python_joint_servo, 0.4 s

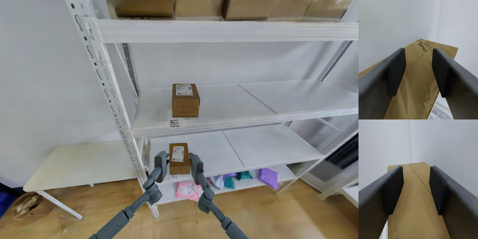R joints 132 -90 -130 -62 137 -26 -23, 696 -91 148, 92 20 -35, -35 -3 -94, 37. L joints -111 -100 134 -82 43 44 -146, 687 72 150, 83 -20 -53, 54 3 84, 37. Base. Camera 168 -1 883, 80 -1 -61, 0 -100 1
right.servo_j([2.299, -1.578, -2.271, -1.091, 2.386, -0.449, -0.401])
right.gripper.move(0.037)
left.servo_j([-1.931, -1.743, 2.337, -1.434, 0.754, 0.769, -2.548])
left.gripper.move(0.037)
base.move(0.000, 0.000, 0.000)

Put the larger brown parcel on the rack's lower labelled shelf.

right.servo_j([2.331, -1.574, -2.272, -1.058, 2.418, -0.429, -0.415])
right.gripper.move(0.036)
left.servo_j([-1.962, -1.767, 2.325, -1.381, 0.762, 0.760, -2.563])
left.gripper.move(0.036)
